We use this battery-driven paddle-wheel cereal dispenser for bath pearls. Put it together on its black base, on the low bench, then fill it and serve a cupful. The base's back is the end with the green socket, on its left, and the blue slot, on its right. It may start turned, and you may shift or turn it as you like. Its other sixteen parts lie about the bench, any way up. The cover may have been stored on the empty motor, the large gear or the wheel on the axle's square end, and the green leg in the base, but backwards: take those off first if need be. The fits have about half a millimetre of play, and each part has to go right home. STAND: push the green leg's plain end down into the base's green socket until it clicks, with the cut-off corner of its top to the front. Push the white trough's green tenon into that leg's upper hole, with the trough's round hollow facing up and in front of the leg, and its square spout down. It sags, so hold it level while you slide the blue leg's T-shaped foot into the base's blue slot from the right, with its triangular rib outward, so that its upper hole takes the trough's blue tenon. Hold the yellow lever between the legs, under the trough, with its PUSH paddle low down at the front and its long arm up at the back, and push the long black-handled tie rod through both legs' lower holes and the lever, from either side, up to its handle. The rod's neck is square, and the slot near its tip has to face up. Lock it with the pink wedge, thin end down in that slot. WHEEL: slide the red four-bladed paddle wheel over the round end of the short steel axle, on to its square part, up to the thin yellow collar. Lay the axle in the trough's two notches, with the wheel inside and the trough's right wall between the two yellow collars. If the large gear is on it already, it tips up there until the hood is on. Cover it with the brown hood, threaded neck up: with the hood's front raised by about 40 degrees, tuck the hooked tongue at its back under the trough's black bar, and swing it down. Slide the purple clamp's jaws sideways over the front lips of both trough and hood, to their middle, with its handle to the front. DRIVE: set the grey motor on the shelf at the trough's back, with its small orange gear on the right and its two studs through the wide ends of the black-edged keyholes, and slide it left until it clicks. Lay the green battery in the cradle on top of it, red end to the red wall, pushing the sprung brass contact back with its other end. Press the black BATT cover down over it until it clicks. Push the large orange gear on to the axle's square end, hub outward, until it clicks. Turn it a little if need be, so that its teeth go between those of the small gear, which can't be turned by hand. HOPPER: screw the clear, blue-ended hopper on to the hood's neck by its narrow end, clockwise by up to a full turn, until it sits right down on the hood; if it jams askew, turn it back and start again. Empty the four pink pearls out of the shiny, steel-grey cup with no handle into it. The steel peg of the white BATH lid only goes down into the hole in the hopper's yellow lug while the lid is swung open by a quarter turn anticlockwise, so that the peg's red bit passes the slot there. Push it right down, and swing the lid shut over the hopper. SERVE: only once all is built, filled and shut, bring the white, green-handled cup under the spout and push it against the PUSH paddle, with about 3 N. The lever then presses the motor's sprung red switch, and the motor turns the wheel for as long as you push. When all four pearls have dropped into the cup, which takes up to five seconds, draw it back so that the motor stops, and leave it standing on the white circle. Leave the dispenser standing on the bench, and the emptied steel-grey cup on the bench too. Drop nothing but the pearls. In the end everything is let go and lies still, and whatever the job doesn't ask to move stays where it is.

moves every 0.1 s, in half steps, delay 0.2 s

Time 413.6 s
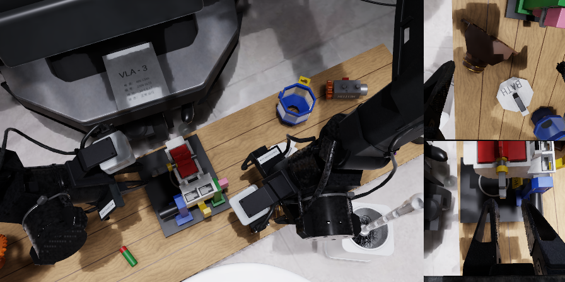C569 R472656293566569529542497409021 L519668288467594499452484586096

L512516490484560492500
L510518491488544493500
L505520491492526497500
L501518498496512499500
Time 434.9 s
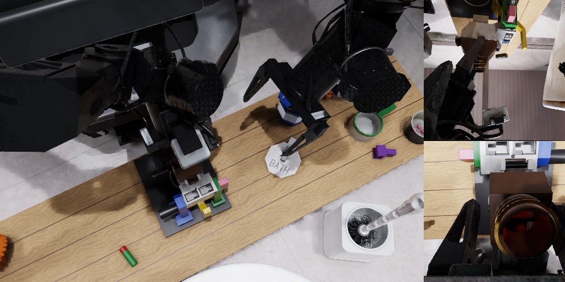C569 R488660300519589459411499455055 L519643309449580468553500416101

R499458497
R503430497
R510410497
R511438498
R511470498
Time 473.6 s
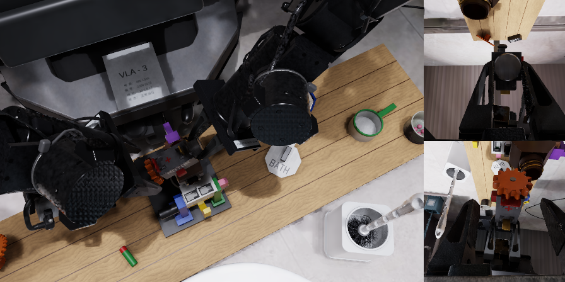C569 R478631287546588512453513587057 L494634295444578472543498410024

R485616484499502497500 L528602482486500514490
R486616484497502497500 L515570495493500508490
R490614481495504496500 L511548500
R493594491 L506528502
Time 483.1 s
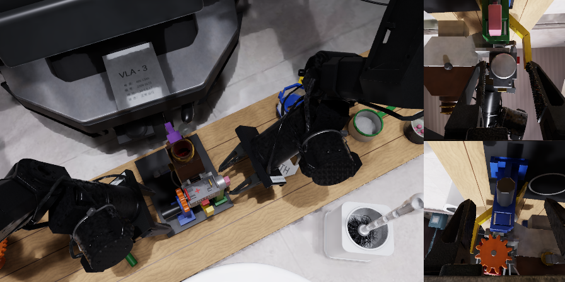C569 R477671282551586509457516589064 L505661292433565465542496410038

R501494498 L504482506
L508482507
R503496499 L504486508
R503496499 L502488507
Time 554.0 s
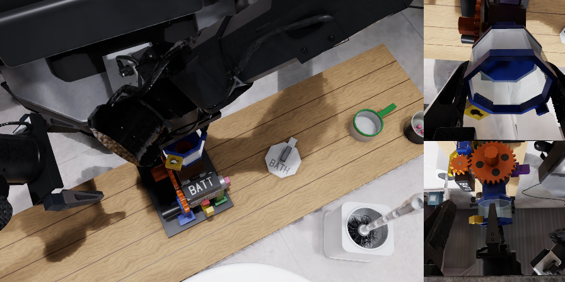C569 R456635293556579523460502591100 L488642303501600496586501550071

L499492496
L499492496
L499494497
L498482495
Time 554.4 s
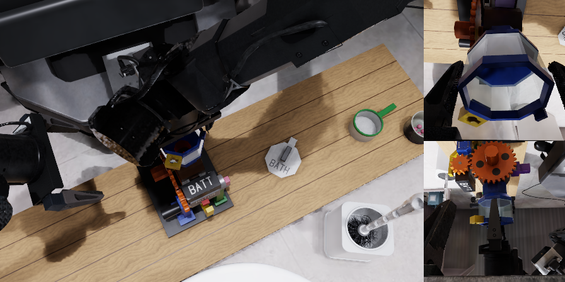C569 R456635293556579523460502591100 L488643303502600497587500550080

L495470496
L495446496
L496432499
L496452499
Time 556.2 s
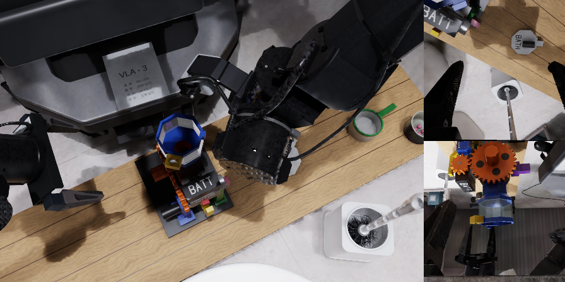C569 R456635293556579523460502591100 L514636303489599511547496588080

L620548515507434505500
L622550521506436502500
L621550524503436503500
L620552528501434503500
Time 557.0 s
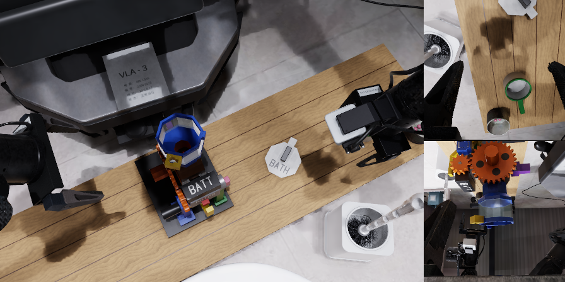C569 R456635293556579523460502591100 L556654308471596496462493592080

L609556556490444503500
L609556558489446502500
L605554563489448502500
L602554564486450503500
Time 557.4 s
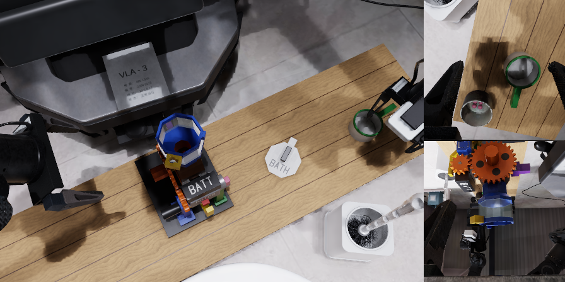C569 R456635293556579523460502591100 L577664315473594477429496570080

L602554564484454503500
L602556566483456500500
L575546546488470498500
L543536528492482497500
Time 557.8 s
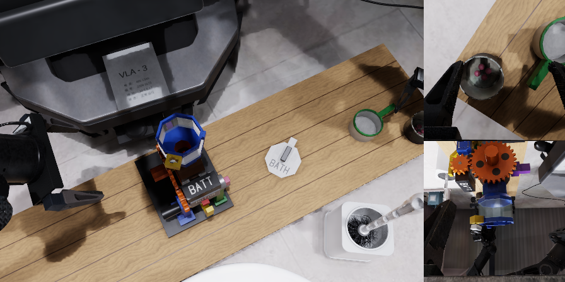C569 R456635293556579523460502591100 L597674326481589459409500542080

L514522503496494501500
L503516497
L499508497
L496504499
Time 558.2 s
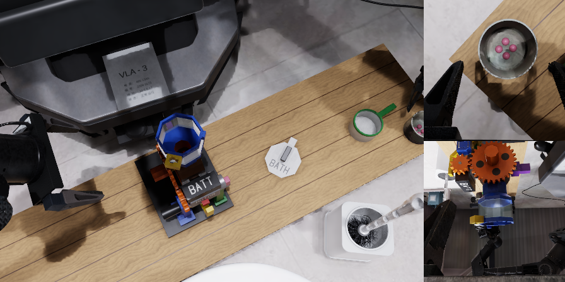C569 R456635293556579523460502591100 L605680330487587453405503531080

L496502499
L496502499
L496502499
hold
hold
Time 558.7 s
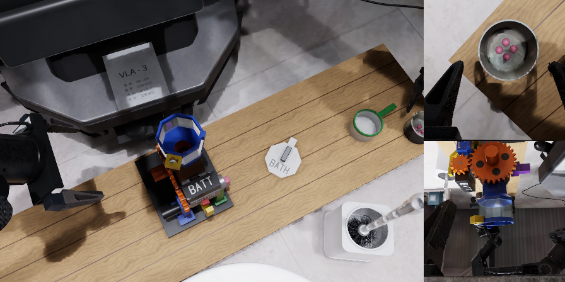C569 R456635293556579523460502591100 L605681330486587453405502532080

hold
L496516494
L496526488
L492530487
L497518490
L499514491
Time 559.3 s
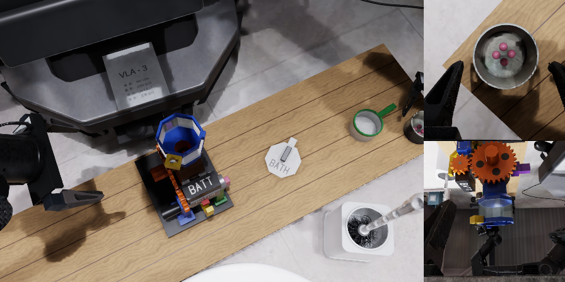C569 R456635293556579523460502591100 L603684329486587453405501531080

L501512492
L499514491
L499514491
L501510492
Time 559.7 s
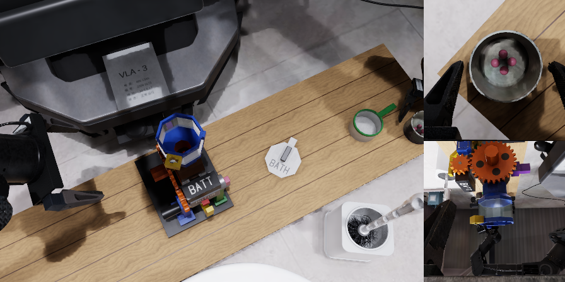C569 R456635293556579523460502591100 L603687327486587453405501532080

L501508492
L503510492
L501508496501500498460
L503504499500500500460
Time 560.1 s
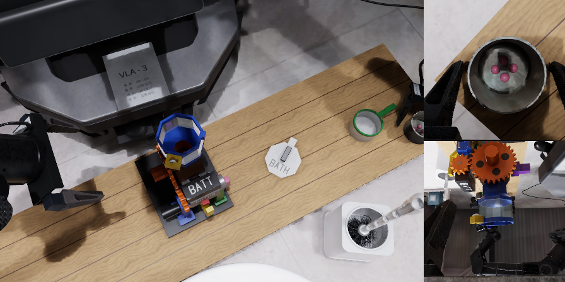C569 R456635293556579523460502591100 L603689326486587453405501532080

L503500499498500499460
L503500499498500499460
L502500501501500498460
L502500501501500498460
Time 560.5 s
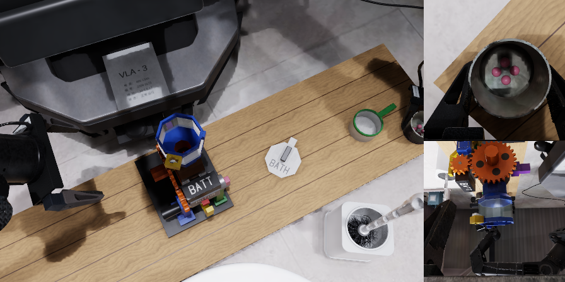C569 R456635293556579523460502591100 L603690326486587453405502532058

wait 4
L504480501
L506462502
L483442494500494500490
L460432486498488499490
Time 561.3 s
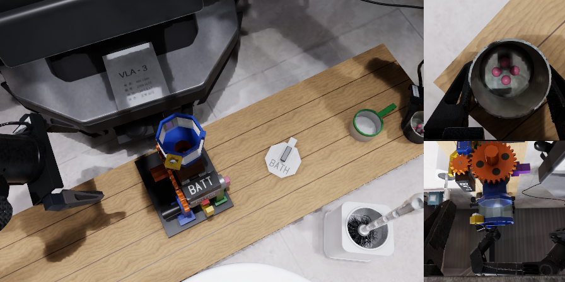C569 R456635293556579523460502591100 L602689326486587453405502532058

L428434482499484504490
L408440484502482507490
L399444485502482507490
L400442483502482507490
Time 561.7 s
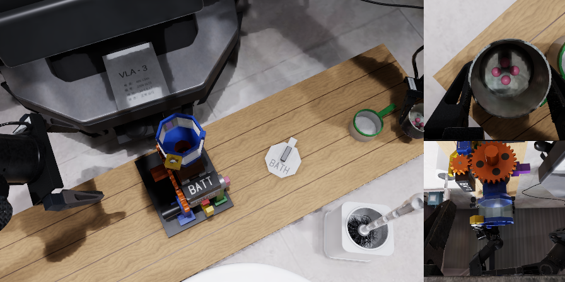C569 R456635293556579523460502591100 L594677324490587452402501522058

L398444482502482511490
L398442482502482511490
L400442483502484511490
L397442484503484514490
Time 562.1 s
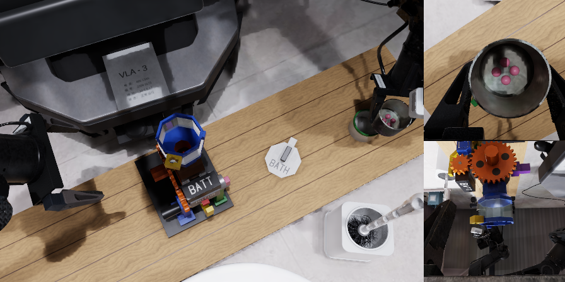C569 R456635293556579523460502591100 L576667321494588453400496507058

L397444484505484515490
L397444486507484517490
L398442482508484520490
L399442479508484520490
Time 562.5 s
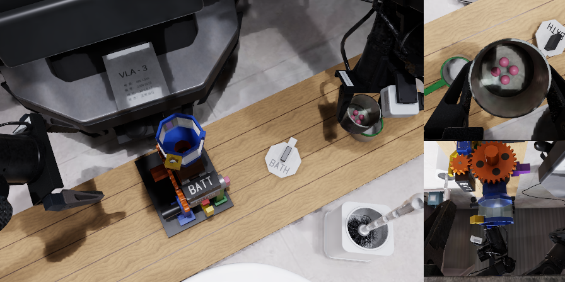C569 R456635293557579523460502591100 L558657318493590456401489492058

L398440476505486521490
L398440476506486524490
L399440479510486525490
L399438474509486527490
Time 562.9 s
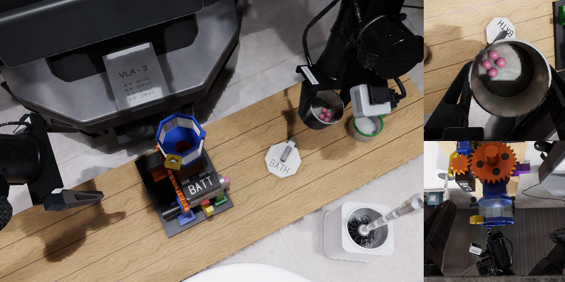C569 R456635293557579523460502591100 L539648316488592463406477476058

L399438474511484529490
L398438476513484530490
L397440478516486531490
L397442480518488534490
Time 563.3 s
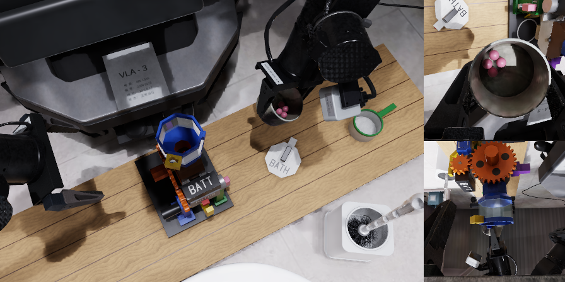C569 R456635293557579523460502591100 L521637314477593470415466459058

L399442481519488535490
L400442481522486533490
L400442483524488534490
L399442485526490535490
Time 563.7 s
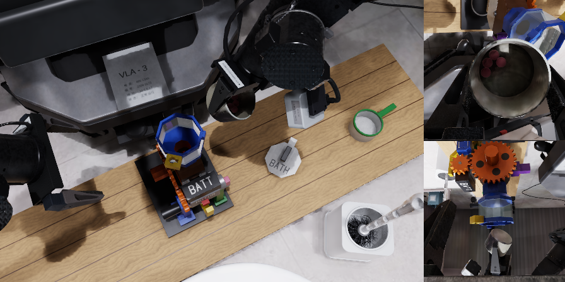C569 R456635293557579523460502591100 L502627310460589480430456444058

L401444486526490533490
L402446484526490533490
L422496487520494526490
L446548489514496520490
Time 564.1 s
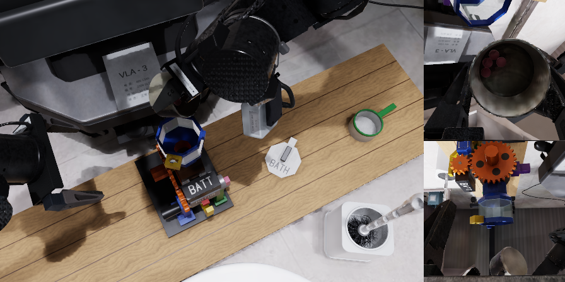C569 R456635293557579523460502591100 L483616308442581491447454429058

L477574498511498506490
L497568503
L503536503
L504512499
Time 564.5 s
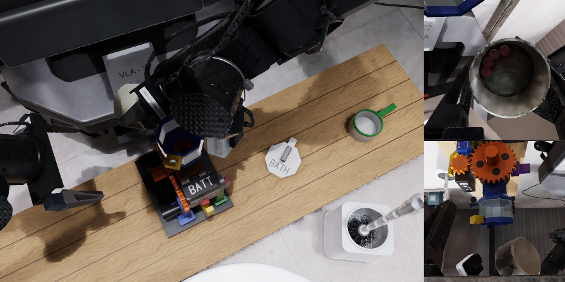C569 R456635293557579523460502591100 L473623306433575496454455424058

hold
hold
hold
L504498499502500511490
L508498496505500521490
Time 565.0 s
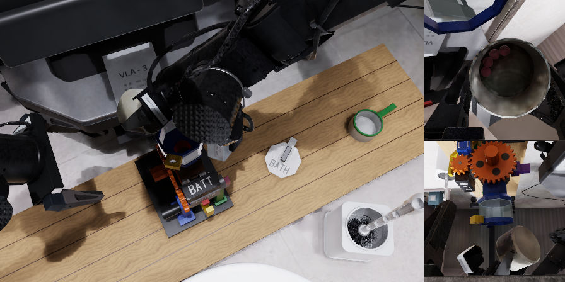C569 R456635293557579523460502591100 L474626307434575497453456423058

L515502495509498522490
L513504494508498524490
L513502494508498524490
L513502494509498522490
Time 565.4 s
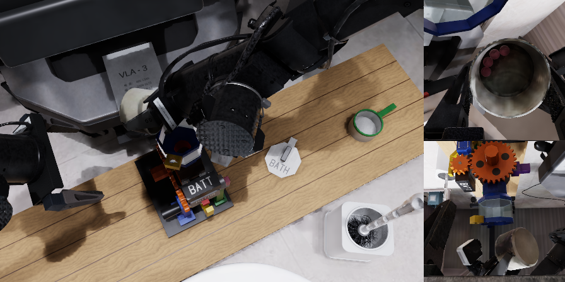C569 R456635293557579523460502591100 L474625306423564500460453422058

L510504495509500522490
L510504495508500524490
L511504498509498522490
L511504500510498520490
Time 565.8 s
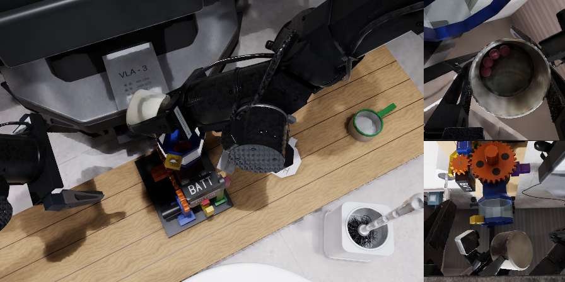C569 R456635293557579523460502591100 L476625305413549503469450419058

L509504499508500520490
L509504499508500518490
L508502496507500515490
L508500496507500517490
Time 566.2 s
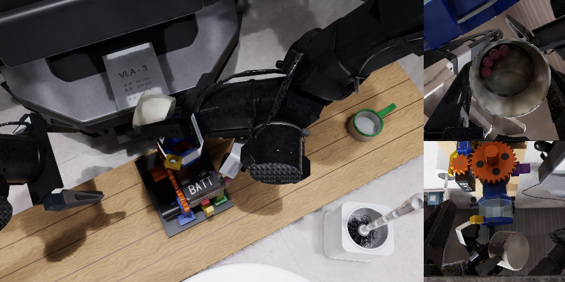C569 R456635293557579523460502591100 L477624305406535505477450416058

L508500496507500517490
L510502497509500516490
L507500498508500518490
L508500496507498517490
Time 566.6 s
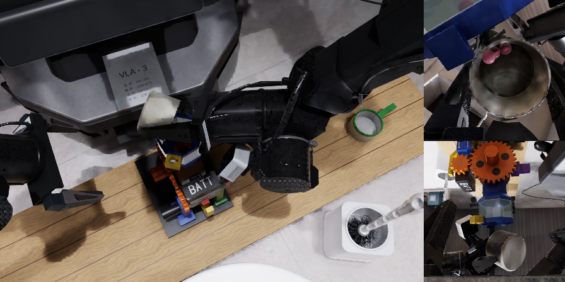C569 R456635293557579523460502591100 L479624305403523507483451414058

L507502498507500517490
L507502498507500517490
L508502496508500518490
L508500496508500518490
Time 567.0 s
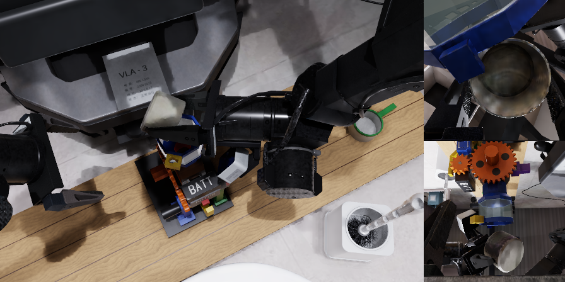C569 R456635293557579523460502591100 L480623304401510508489453412058

L505502498505500510490
L503504499
hold
hold
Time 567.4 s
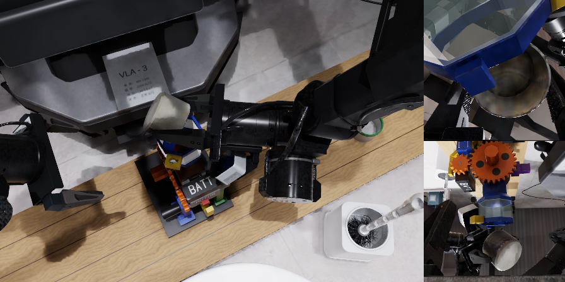C569 R456635293557579523460502591100 L481623304400500508493455411058

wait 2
L501474503504500495490
L505448504505500491490
L524464515501504468490
L542498524501508445490
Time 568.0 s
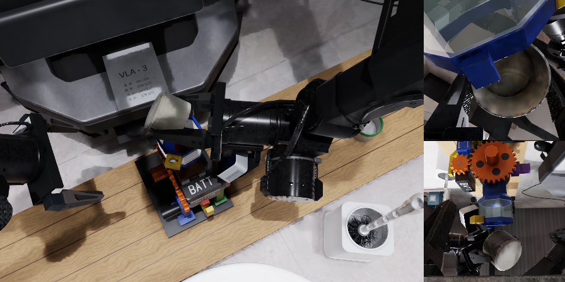C569 R456635293557579523460502591100 L481622304400503508492459409058

L547518530508506437490
L544518526507504439490
L538516524505500438490
L534514523503498439490
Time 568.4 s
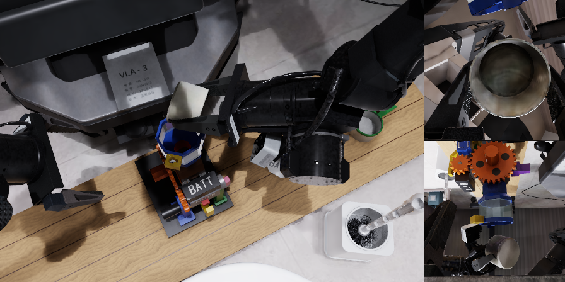C569 R456635293557579523460502591100 L489623308409540512474468409058

L531512520500496441490
L527512518498494440490
L527512520498494442490
L529512525499492442490
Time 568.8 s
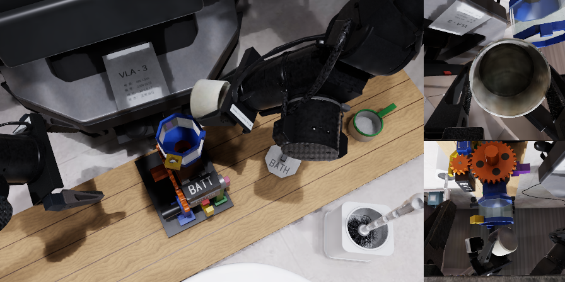C569 R456635293557579523460502591100 L498629312436576512467486407058

L533516527500490441490
L532518529498490440490
L533524531498486442490
L537528534499484444490
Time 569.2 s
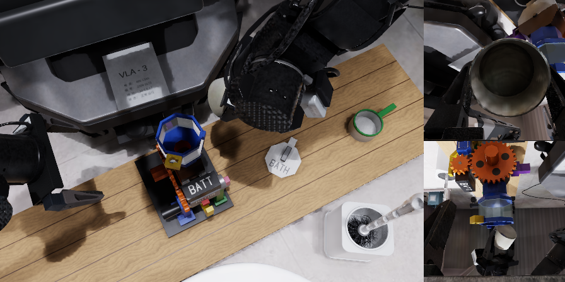C569 R456635293557579523460502591100 L506633315475597507473499404058

L548532537499480444490
L556538539497476444490
L572548549497470448490
L582556555498466453490
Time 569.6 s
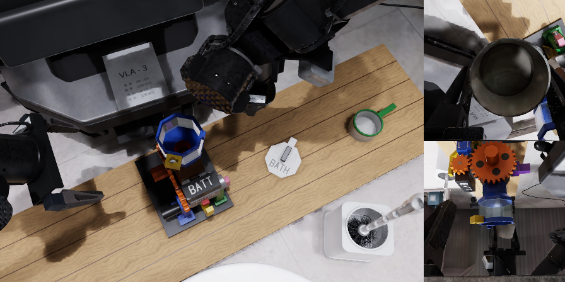C569 R456635293557579523460502591100 L516638321515599503491505400058

L597562560498466463490
L598564563499468474490
L598568563500470483490
L592574558502474488490
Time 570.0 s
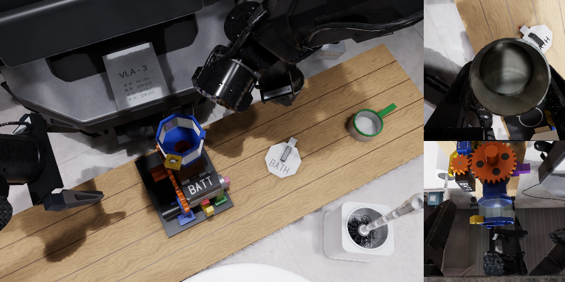C569 R456635293556579523460502591100 L531650330540591508516501401058

L560596541501482492490
L530614522500492494490
L509622512
L505620508
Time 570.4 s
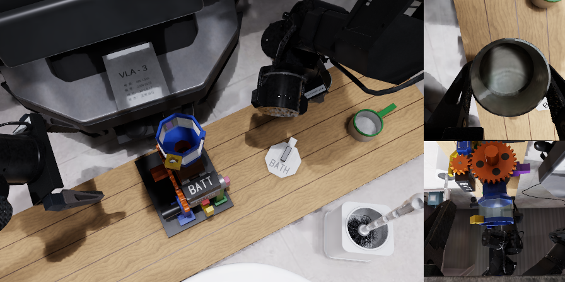C569 R456635293556579523460502591100 L545666338545589513530499404058

L502584505
L503550503
L503518499
L503506497
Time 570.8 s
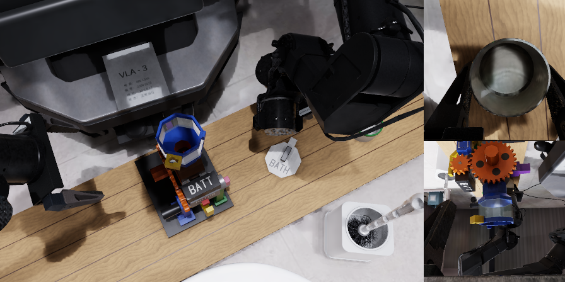C569 R456635293556579523460502591100 L545686340545588514530500405058

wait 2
L503504499
L500508500
L500512500
L500512500
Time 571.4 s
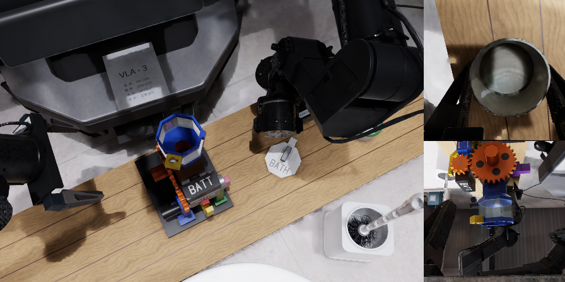C569 R456635293556579523460502591100 L546688339545588514530499405058

L502508501
hold
hold
hold
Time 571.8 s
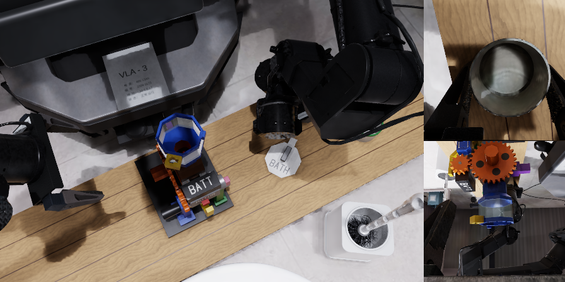C569 R456635293556579523460502591100 L546689339545588514530500405058

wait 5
L500500500500498500527
L500500500500498500527
L500500500502500501523
L498500499500500500505
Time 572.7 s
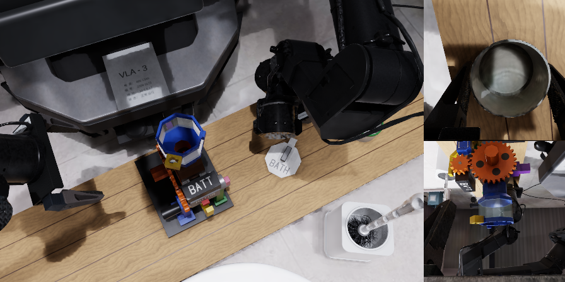C569 R456635293556579523460502591100 L546689339545588514530499405070

hold
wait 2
L492486497
L486472497
L476452491
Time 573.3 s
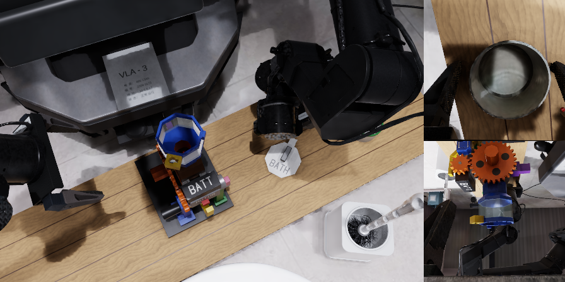C569 R456635293556579523460502591100 L546689339545588514531499405084

L468440488
L476458489
L488482493
hold
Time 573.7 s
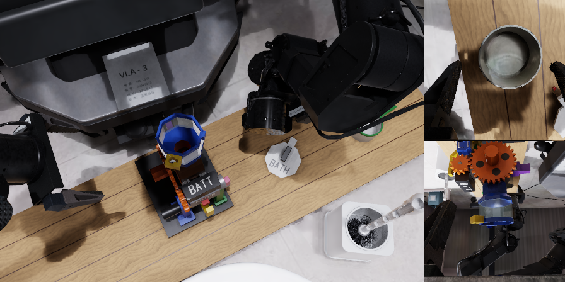C569 R456635293556579523460502591100 L542681338545588514531499405084

hold
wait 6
L497498484494488506500
L494496468486474514500
L492490444478460520492
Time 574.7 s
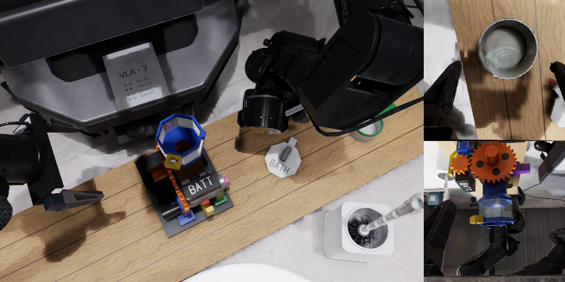C569 R456635293556579523460502591100 L541680338544589514532499405084

L495486432475450523492
L493482425474448525490
L495482426476446525494
L495482426478448526500
